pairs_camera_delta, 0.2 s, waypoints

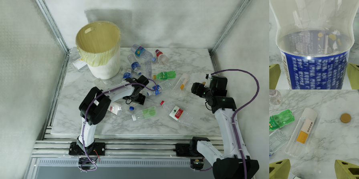R 365 -6 859, 5 -26 96, 96 27 3, 56. L -3 68 1012, 2 35 94, 95 28 -12, 80. Camera 953, 1 -48 -88

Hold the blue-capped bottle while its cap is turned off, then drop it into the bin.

R: rotation rx=+0.0 ry=+0.1 rz=+0.0 | L: position x=+4 y=-2 z=+13 rotation rx=+0.9 ry=+0.3 rz=-1.2 grip=-1
